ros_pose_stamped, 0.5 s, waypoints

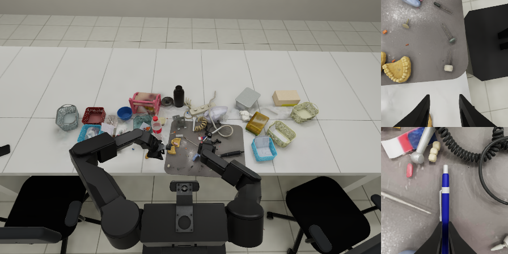R 501 -140 17, 37 -8 -93, -24 -97 -1, 7. L 422 128 113, -7 -40 -91, -98 18 -1, 34. Camera -140 4 1212, 57 -3 -82, -2 -100 3
right_pose: {position: {x: 0.5014, y: -0.1403, z: 0.0165}, orientation: {x: 0.974, y: -0.121, z: 0.190, w: 0.016}}
right_gripper: {position: 0.0068}
left_pose: {position: {x: 0.4224, y: 0.1275, z: 0.1131}, orientation: {x: 0.624, y: -0.752, z: 0.136, w: 0.159}}
left_gripper: {position: 0.0339}

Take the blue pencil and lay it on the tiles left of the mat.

right_pose: {position: {x: 0.4975, y: -0.1415, z: 0.0305}, orientation: {x: 0.975, y: -0.109, z: 0.192, w: 0.014}}
right_gripper: {position: 0.0000}
left_pose: {position: {x: 0.4254, y: 0.1300, z: 0.1146}, orientation: {x: 0.601, y: -0.771, z: 0.144, w: 0.152}}
left_gripper: {position: 0.0352}
